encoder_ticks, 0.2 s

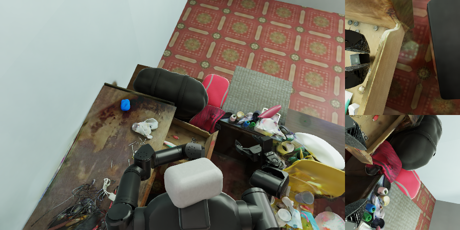R joints 19 -6 -28 -152 18 69 59, 374 -346 120, 79 19 -59, 24 -97 1, 92. L joints 127 179 85 -64 -54 -22 -74, 339 -67 -164, 13 14 -98, 17 97 17, 21. Camera 31 53 1198, 42 -2 -91, -6 -100 -1
2267,1977,1726,313,2258,2836,2719,92,3492,4087,3012,1321,1428,1795,1207,21

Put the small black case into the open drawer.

2267,1977,1726,313,2258,2836,2719,92,3507,4088,3036,1325,1413,1783,1201,0
